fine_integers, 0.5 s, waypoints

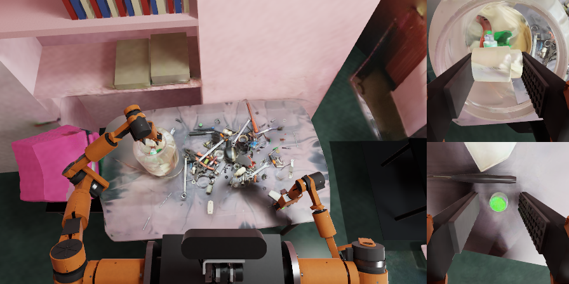R 321 -312 16, 0 0 -100, 37 -93 0, 42. L 526 276 291, 14 0 -99, -1 -100 0, 43. Camera -29 22 1453, 43 0 -90, 0 -100 0
32132,-31181,1635,30830,5942,8,4151,52616,27633,29136,-31324,109,-2161,4253

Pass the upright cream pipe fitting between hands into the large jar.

32057,-31182,1575,30825,5964,-16,2619,52992,27710,26300,-31319,71,-2079,3860
